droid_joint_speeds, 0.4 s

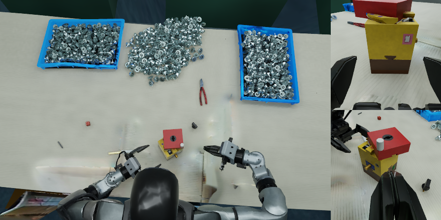R joints -29 -88 49 1 68 -31 58, 237 -151 150, 24 91 -34, 97 -25 0, 0. L joints -11 59 -56 -7 -33 -37 -4, 207 43 65, 58 -81 -8, -81 -58 -1, 81. Camera 42 -8 1158, 31 1 -95, 7 -100 1

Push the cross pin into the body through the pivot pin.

[0.00, 0.00, 0.00, 0.00, 0.00, 0.00, 0.00, 1.00, -0.01, 0.00, 0.00, 0.01, 0.01, 0.00, 0.00, 0.05]
